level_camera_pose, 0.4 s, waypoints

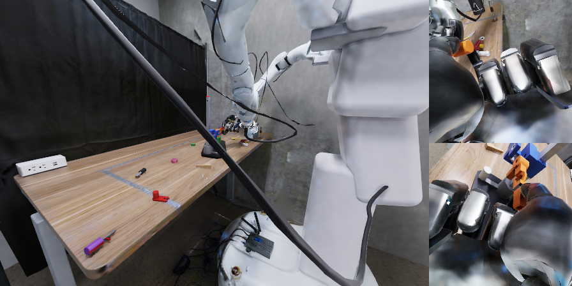R 48 154 918, -65 7 -76, -4 -100 -5, 11, tips -18 -151 240, -19 -172 241, -5 -143 145, 21 -138 143, 37 -147 131. L 151 121 829, 12 -19 97, 49 86 11, 13, tips -39 155 227, -40 180 226, -20 155 132, 0 156 130, 15 166 116. Camera 294, 0 26 97, 100 0 0
R512538479435507424496400495011t500500500i500500500m500500500r500500500l500500500 L538530457512481597549586511013t500500500i500500500m500500500r500500500l500500500

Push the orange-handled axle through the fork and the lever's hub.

R512538479435507424495400495000 L528537449495467594539586532000
